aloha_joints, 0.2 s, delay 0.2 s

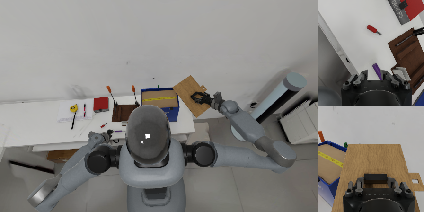R joints -135 6 79 113 70 -12 -18, 486 -309 292, 69 51 -51, 59 -81 0, 56. L joints 120 -37 -40 -127 -123 -5 -42, 307 323 60, 51 -7 -86, 75 -45 48, 33. Camera -182 -24 1323, 49 -2 -87, -4 -100 0
[2.090, -0.641, -0.705, -2.209, -2.140, -0.082, -0.735, 0.32, -2.351, 0.100, 1.371, 1.966, 1.221, -0.216, -0.314, 0.55]

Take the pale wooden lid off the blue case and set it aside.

[1.984, -0.654, -0.718, -2.159, -2.353, -0.074, -0.838, 0.33, -2.417, 0.048, 1.242, 1.902, 1.357, -0.004, -0.140, 0.15]
